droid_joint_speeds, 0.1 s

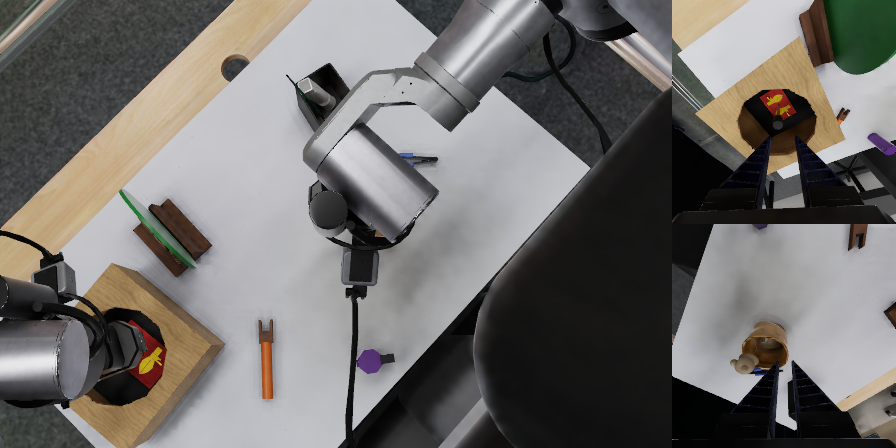R joints -65 -35 88 -102 -52 72 -130, 271 -81 104, 0 0 -100, 76 65 0, 20. L joints -79 61 -105 -88 91 48 70, 357 266 140, 0 -2 -100, -45 -89 2, 37. Camera 176 60 995, 11 -12 -99, -74 -68 0

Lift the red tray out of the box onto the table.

[0.01, -0.01, 0.02, -0.01, 0.00, 0.00, -0.01, 0.80, 0.24, 0.12, 0.36, -0.13, -0.30, 0.15, 0.02, 0.65]
